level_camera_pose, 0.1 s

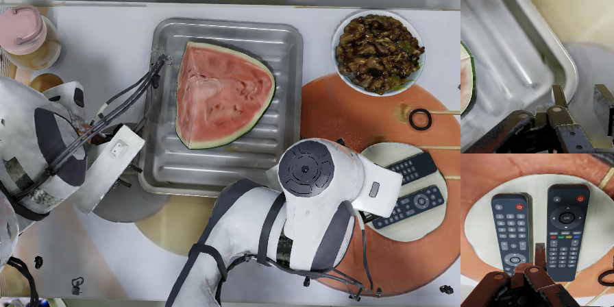R 228 996 238, 40 90 17, -38 -1 93, 54. L -173 993 252, 39 92 -5, -60 21 -77, 27. Camera 1100, 0 96 28, 100 0 0
R557749310540590517462499593054 L457748313539592495440521423027

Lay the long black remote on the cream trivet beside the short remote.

R557748310540590517463499593054 L456748313539592494440520423028
